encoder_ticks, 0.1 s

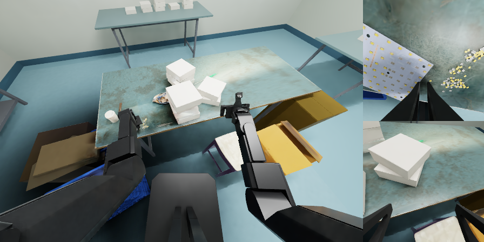R joints -6 8 0 -85 0 0 34, 612 -272 159, 85 -10 -52, -3 -99 13, 99. L joints 21 -1 21 57 -5 11 -78, 528 317 18, -2 1 -100, 50 -87 -1, 12. Torso joints 0. Base. Camera 217 23 672, 50 0 -87, 0 -100 0
1977,2138,2043,1076,2047,2043,2433,99,2289,2036,2291,2698,1990,2175,1162,12,0,0,0,2048

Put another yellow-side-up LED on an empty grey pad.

1977,2138,2043,1076,2047,2043,2433,99,2292,2038,2291,2698,1990,2175,1162,12,0,0,0,2048
